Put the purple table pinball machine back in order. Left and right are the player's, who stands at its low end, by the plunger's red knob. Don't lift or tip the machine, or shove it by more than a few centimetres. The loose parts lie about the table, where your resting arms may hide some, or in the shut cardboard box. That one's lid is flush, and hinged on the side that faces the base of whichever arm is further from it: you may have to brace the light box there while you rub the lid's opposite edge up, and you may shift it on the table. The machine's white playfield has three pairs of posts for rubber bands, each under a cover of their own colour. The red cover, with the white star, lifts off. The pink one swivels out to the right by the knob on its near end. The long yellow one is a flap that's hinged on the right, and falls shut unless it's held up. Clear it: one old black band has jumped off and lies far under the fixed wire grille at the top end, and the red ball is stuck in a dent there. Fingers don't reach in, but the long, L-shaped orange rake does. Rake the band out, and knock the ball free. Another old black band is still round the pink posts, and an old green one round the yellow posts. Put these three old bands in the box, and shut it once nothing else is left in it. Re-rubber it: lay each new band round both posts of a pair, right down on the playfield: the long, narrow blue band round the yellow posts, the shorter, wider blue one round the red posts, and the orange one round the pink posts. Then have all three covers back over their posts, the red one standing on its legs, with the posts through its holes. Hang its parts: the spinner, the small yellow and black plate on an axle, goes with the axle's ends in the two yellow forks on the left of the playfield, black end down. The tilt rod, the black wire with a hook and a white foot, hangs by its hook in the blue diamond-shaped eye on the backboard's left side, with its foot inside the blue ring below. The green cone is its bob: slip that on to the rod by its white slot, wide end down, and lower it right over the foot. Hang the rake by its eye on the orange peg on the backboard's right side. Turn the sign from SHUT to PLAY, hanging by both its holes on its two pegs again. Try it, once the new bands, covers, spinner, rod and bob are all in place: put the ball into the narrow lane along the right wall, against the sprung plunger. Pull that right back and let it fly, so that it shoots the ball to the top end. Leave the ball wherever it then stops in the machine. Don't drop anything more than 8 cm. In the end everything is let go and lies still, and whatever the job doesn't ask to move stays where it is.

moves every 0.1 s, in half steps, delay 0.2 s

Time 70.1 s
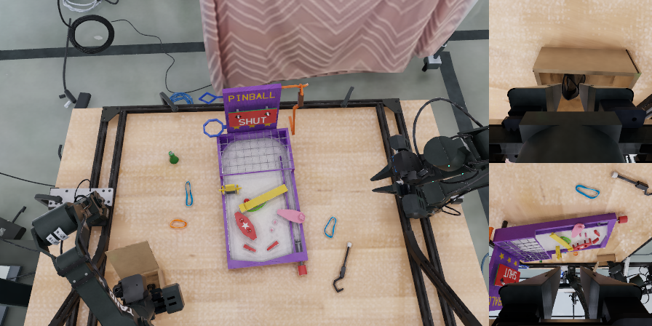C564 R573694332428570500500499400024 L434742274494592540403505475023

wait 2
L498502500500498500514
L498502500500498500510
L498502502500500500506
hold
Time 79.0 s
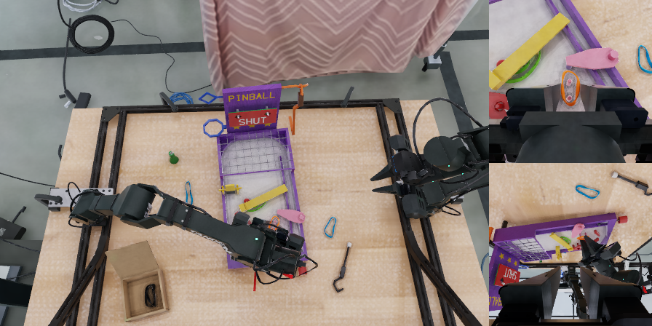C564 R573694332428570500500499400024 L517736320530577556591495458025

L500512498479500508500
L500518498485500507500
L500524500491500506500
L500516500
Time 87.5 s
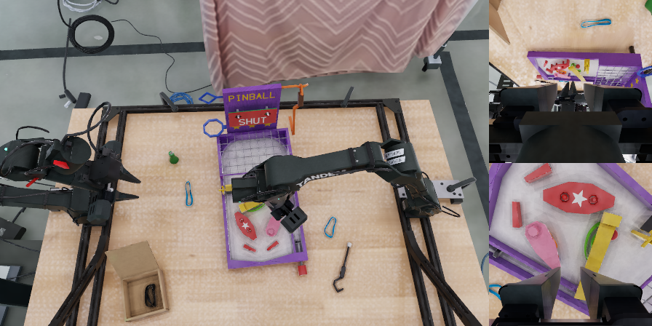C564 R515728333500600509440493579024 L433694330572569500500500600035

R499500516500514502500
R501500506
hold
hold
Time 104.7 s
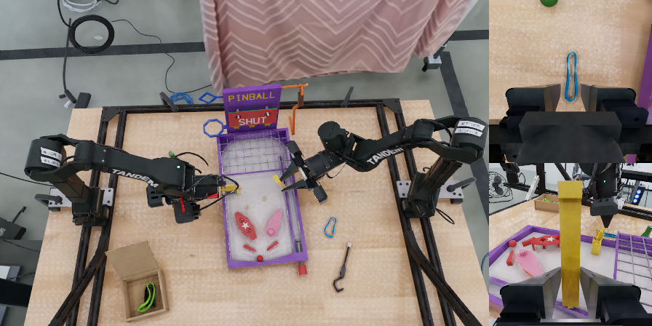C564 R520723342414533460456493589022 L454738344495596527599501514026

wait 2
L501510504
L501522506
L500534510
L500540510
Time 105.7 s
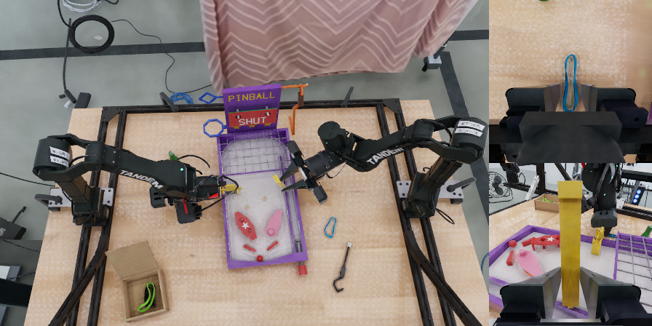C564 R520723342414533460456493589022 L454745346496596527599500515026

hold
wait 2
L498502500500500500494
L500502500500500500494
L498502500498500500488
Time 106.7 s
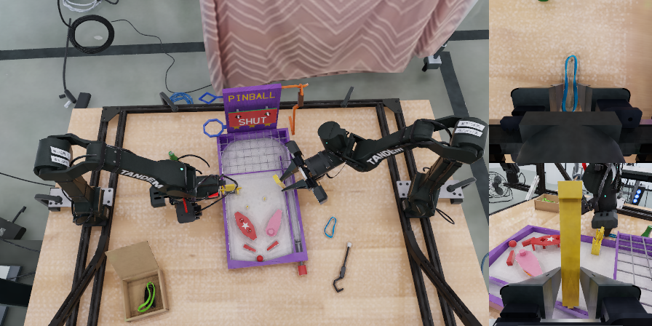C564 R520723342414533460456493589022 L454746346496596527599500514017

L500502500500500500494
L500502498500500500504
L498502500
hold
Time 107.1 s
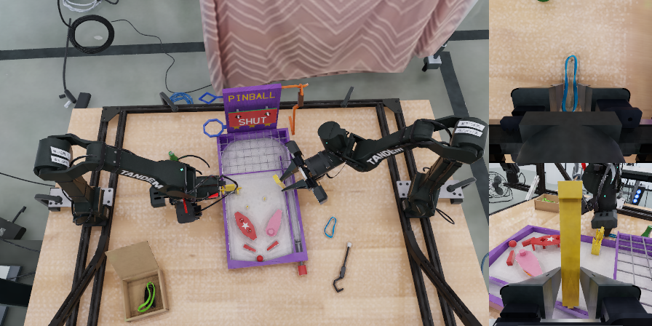C564 R520723342414533460456493589022 L454746346496596528599500514017

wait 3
L500482500
L500464500
L509452492500504500500
L511452482500510500500
L532462455500530500500
L550472435500544502500
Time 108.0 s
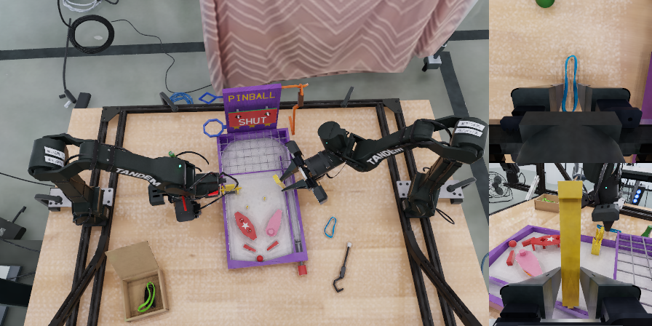C564 R520723342414533460456493589022 L455740345496596527599501513017

L572474422500562502500
L588470421502572502500
L607470456505582503500
L620472490507584503500
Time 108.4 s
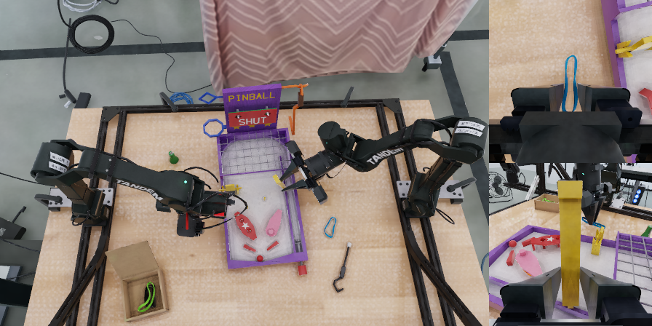C564 R520723342414533460456493589022 L466734332504596527598502479017

L623474522509582502500
L624474530508580500500
L604480530508568500500
L582486524506554501500
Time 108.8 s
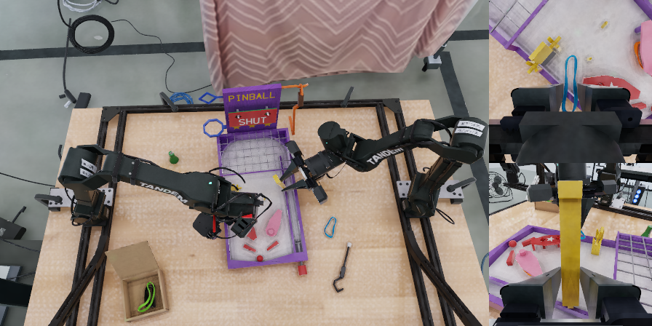C564 R520723342414533460456493589022 L489730331517595524570505429017

L548504515504530501500
L524518509502516502500
L509514502
L502504502
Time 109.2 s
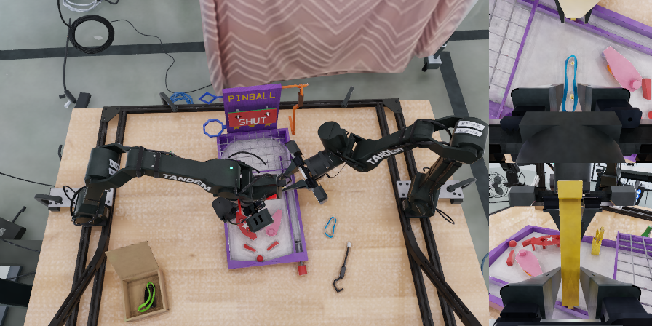C564 R520723342414533460456493589022 L503729335524595520544508410017

hold
hold
hold
hold
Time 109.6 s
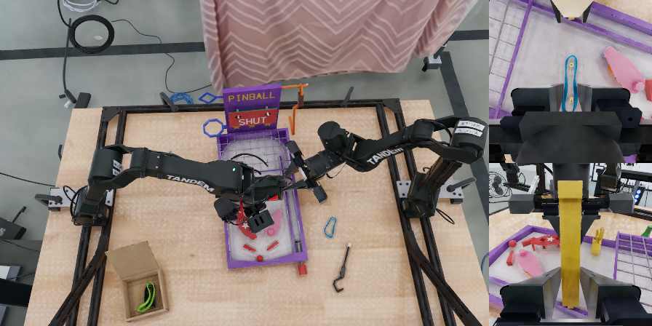C564 R520723342414533460456493589022 L504731335523595520542509410017

L502500502495498507500
L502506502491498516500
L503510504489498518500
L502516502491498518500
L498516498496498509500
L491514496500500500500
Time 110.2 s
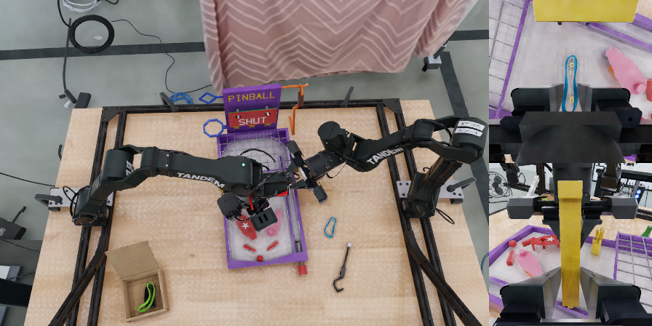C564 R520723342414533460456493589022 L504732336514598515543508410017

L493512497505502493500
L500508500505500487500
L502512502507500484500
L505514503509502482500
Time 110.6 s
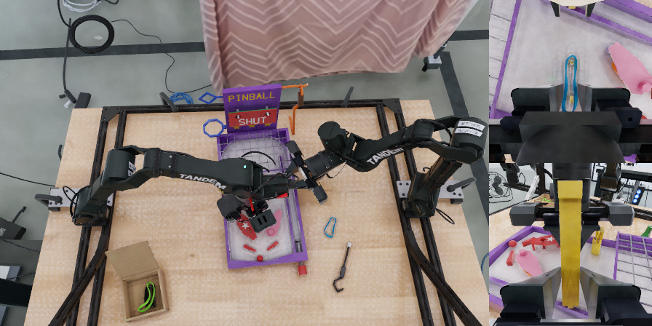C564 R520723342414533460456493589022 L503735335514598516543508410017

L505518503505502487500
L502522502503500493500
L502512500
hold
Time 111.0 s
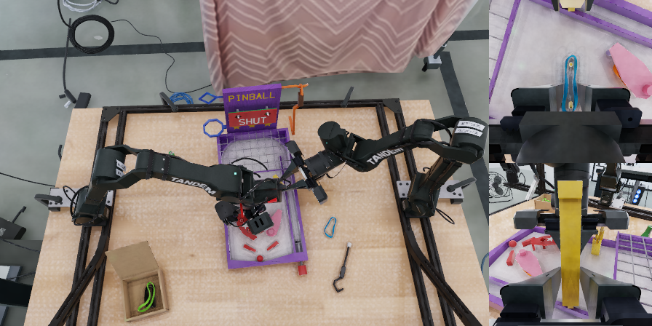C564 R520723342414533460456493589022 L504738335524595520543508410017

hold
hold
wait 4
L500500502500500500514
L500500502500500500510
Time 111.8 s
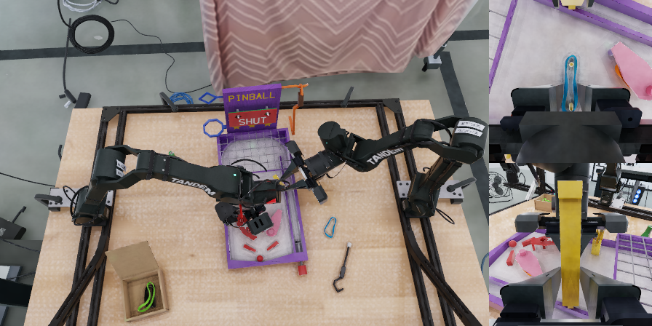C564 R520723342414533460456493589022 L504739336525595520543508410017

L500500500500500500506
hold
hold
hold
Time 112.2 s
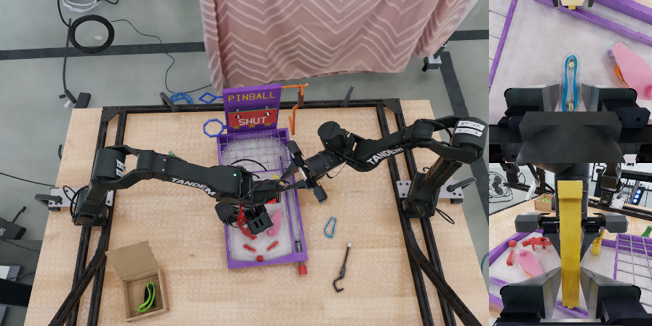C564 R520723342414533460456493589022 L504739336525595520543508410028

L500480498
L500462498
L493446495498494498500
L484440493494488499500
R496500499505500493500 L463450491478468494500
R493504497509502484500 L443466493467450490500
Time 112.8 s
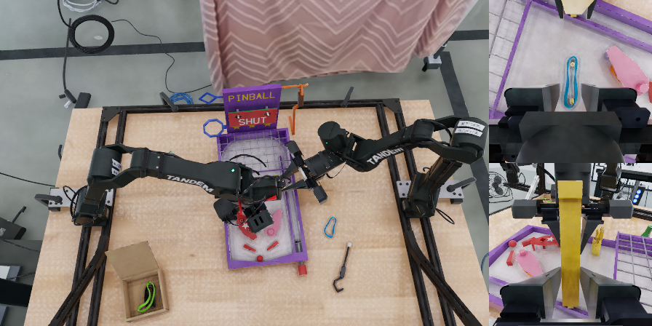C564 R520723342414533460456493589022 L503731335524595520545507411027

R487508495518504466500 L425470491455432489500
R482514493523506452500 L416466490448422486500
R481516496527506443500 L412462489446416484500
R485520495529506441500 L410462488446416484500
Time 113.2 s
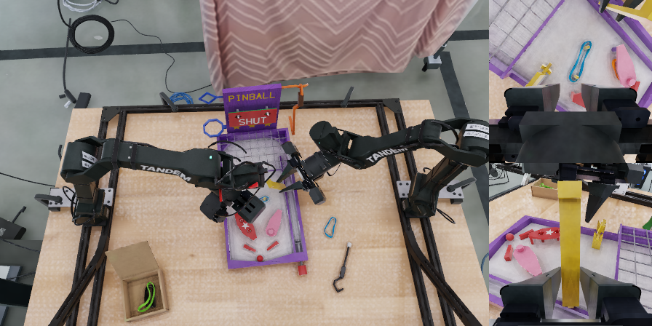C564 R518725341421550465456493590022 L492723334526596507575485435027

R487520498529506443500 L410460490448416484500
R489520498529506443500 L413460491446416484500
R492522500529506443500 L414460491446418484500
R494524501529506443500 L413462491446418484500
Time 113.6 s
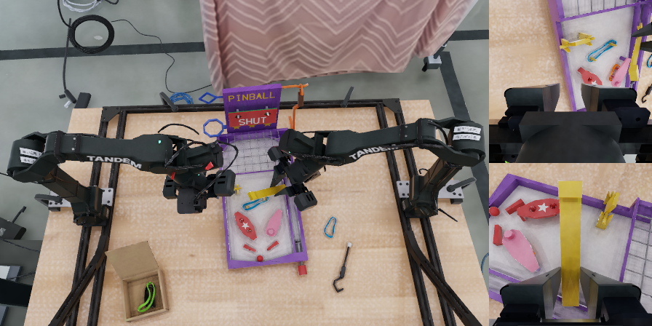C564 R515730341447583481456493590022 L474714332537592492593463498027

R497522505526508446500 L413460491448418484500
R499518504525506450500 L413462493448416486500
R499512504518504466500 L413460491446416486500
R498506502512502479500 L411460494446418484500
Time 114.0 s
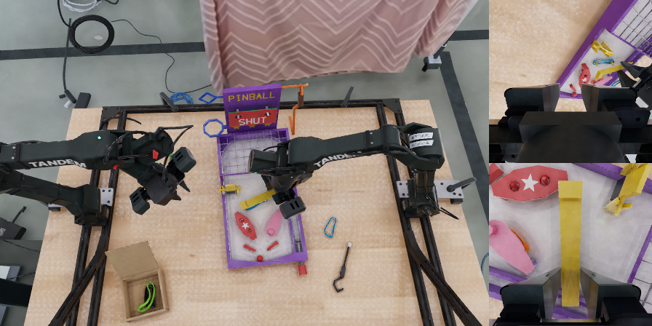C564 R515735341483599500457492590022 L457705331554583487570464562027

R500500502506502491500 L417464494452424485500
R496498501 L426468497455428489500
L447478499468450492500
R496498501 L465482501480466494500
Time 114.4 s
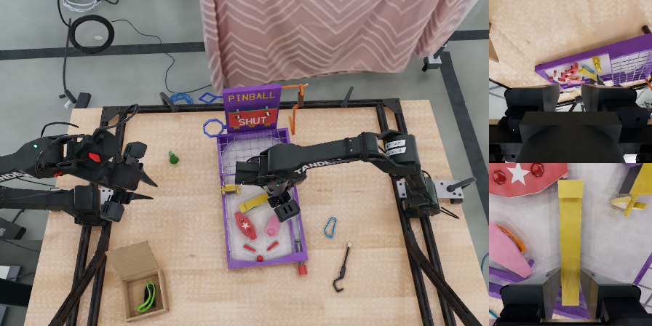C564 R515737341497600508457492590022 L440698330568573494521488597027

R498498498 L485492499493488495500
R496498501 L496498499
hold
hold
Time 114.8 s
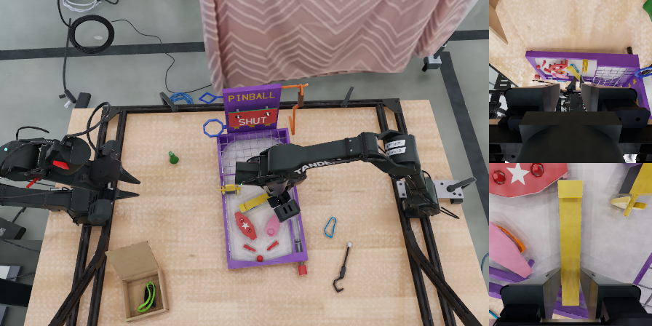C564 R515737341498600508457492590022 L433694330572569501499500600027

hold
hold
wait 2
R500498500500500500514 L496506493506512507494
R500498500500500500512 L492512483509524514494
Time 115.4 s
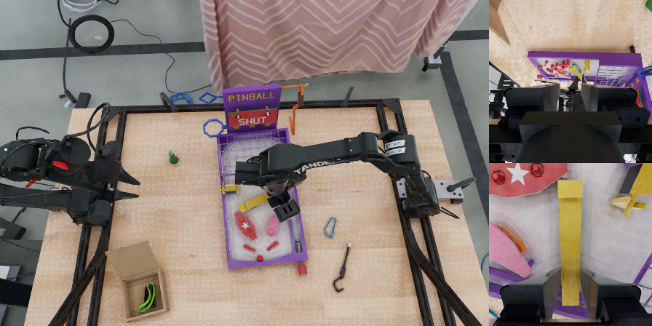C564 R515737341498600508457492590022 L433694330572569500501500600027

R502484498500500500508 L485524466520548527488
R503466495 L479532455528566535488
R513450495504488501500 L474536450533576540490
R523444493510474500500 L473538448533578542492
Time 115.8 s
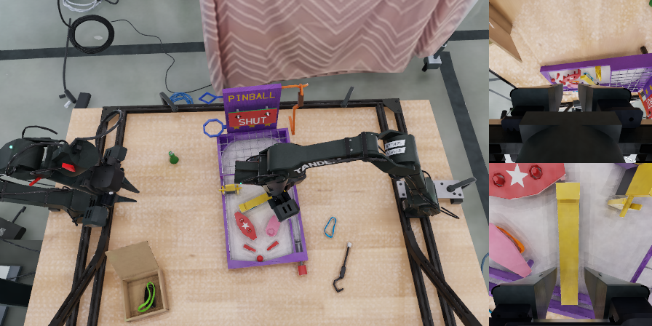C564 R515735341497600508457492590034 L431697325562578491523492597016

R540454494521452502500 L473538448533580542494
R554464493527436503500 L474538450535580542495
R564468491533424503500 L474536454532574538500
R567464490536418505500 L477532458530568535500
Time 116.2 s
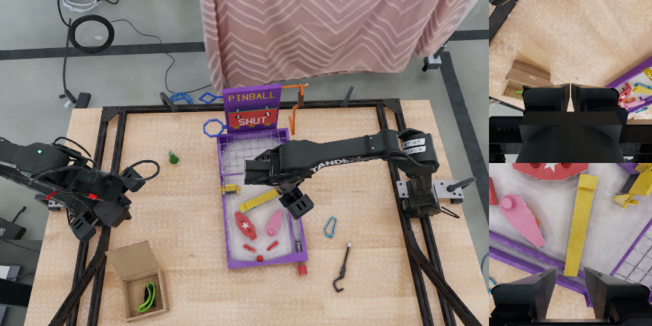C564 R521725340494598516438483577034 L426705315529595486574487566000

R569462490538414505500 L484522471520548527500
R570462492538414505500 L490512482511532516504
R569462490538414505500 L496506493506514507500
R569462490538414505500 L499502496502506502500
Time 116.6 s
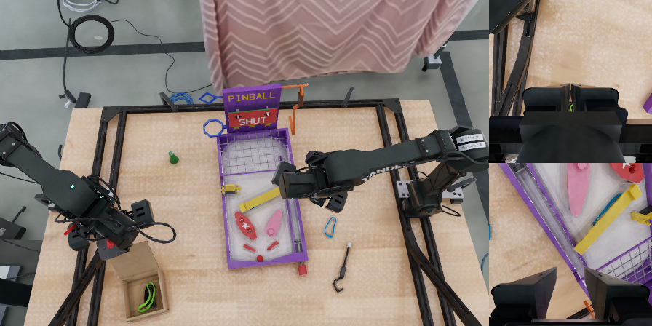C564 R534717338476592531408468525034 L422712307502600498596498529000

R569462488538416505500
R569462488538416505500
R571464488538414505500
R569464488538414505500
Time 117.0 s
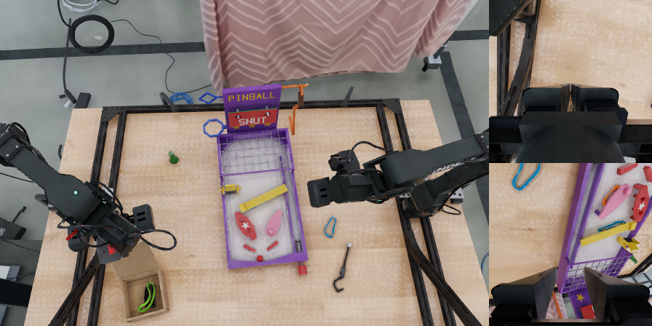C564 R548709336453583532414467461034 L422712306500600499597500525000

R569462486538414505500
R571462486538414505500
R567468486535422503500
R559470488531430504500
